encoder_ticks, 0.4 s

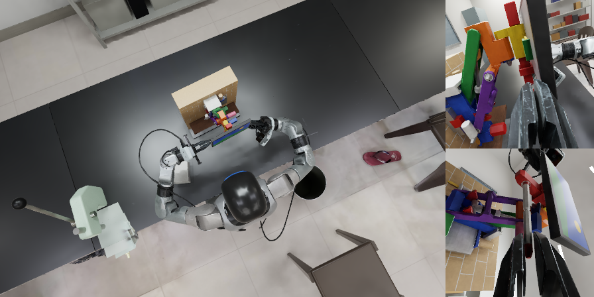R joints -17 -53 -5 7 -90 -47 -68, 268 -143 204, 27 90 35, -73 -5 68, 8. L joints -41 57 -15 -15 -61 9 -57, 255 23 247, 0 -99 10, -96 -3 -28, 0. Camera 17 69 1189, 20 -8 -98, -41 -91 -1
1854,1440,1996,2130,1024,1516,1277,8,1576,2691,1878,1881,1356,2148,1403,0

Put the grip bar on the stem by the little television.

1859,1453,1995,2104,1039,1520,1310,0,1576,2691,1878,1881,1356,2148,1403,0
